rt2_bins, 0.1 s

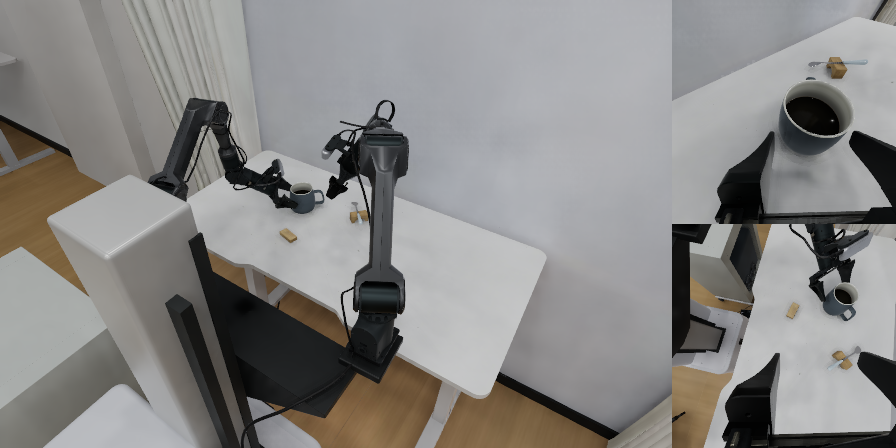R 359 17 250, -12 48 -87, 98 21 -1, 99. L 445 264 60, 58 -57 -58, -70 -71 0, 99. Camera -494 -531 943, 65 42 -64, 54 -84 0

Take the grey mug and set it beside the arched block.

0 128 128 128 128 128 128 0 122 134 134 127 128 129 0
